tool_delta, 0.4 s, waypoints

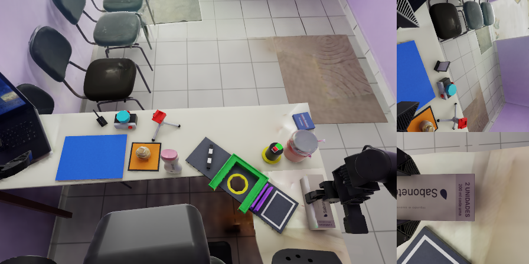R 426 875 162, 0 100 -2, -100 0 1, 54. L -520 640 276, 29 58 76, 93 0 -36, 103. Camera 919, 0 89 45, 100 0 0

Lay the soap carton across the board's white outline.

R497499458500499500460
